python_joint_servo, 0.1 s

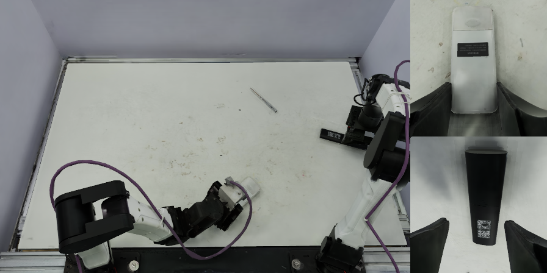R joints -22 122 97 -61 8 90, 399 -448 42, 1 -15 -99, -93 37 -7, 67. L joints -73 97 29 37 -20 -10, 167 -47 23, 58 -66 -48, -77 -64 -3, 54. Camera -153 26 947, 51 0 -86, -1 -100 0
right.servo_j([-0.379, 2.133, 1.689, -1.073, 0.148, 1.573])
right.gripper.move(0.067)
left.servo_j([-1.274, 1.697, 0.513, 0.650, -0.357, -0.183])
left.gripper.move(0.054)

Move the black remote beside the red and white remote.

right.servo_j([-0.378, 2.130, 1.692, -1.076, 0.146, 1.551])
right.gripper.move(0.066)
left.servo_j([-1.272, 1.711, 0.501, 0.569, -0.342, -0.182])
left.gripper.move(0.020)
